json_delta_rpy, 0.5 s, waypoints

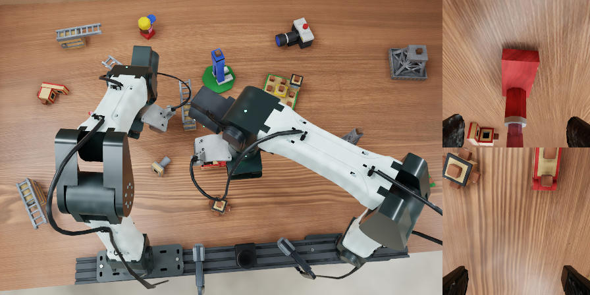R 199 1 162, 1 0 -100, 100 2 1, 68. L 351 280 71, 9 46 -88, -98 19 -1, 64. Camera -4 50 883, 31 -1 -95, -7 -100 -1

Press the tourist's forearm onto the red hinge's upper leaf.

{"right": {"position": {"x": -0.2, "y": 0.2, "z": 0.0}}, "left": {"position": {"x": -0.6, "y": 9.6, "z": -5.5}, "rotation": {"roll": 2.4, "pitch": 0.1, "yaw": -3.8}, "grip": 0.67}}
